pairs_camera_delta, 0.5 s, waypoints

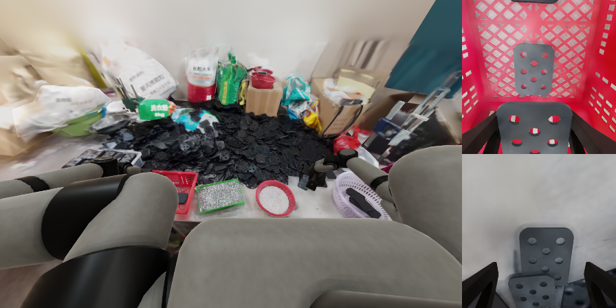R 426 159 724, 0 70 71, -83 -39 39, 72. L -405 167 633, 0 70 72, -5 72 -70, 54. Base. Camera 678, 0 -70 -72

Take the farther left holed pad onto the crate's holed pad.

R: position x=+0 y=+14 z=+22 rotation rx=+0.1 ry=-0.2 rz=+0.1 grip=+1 | L: position x=+17 y=+59 z=+55 rotation rx=-0.3 ry=-0.3 rz=+0.4 grip=-11 | base forward=+0 left=+0 turn_left=+0.0
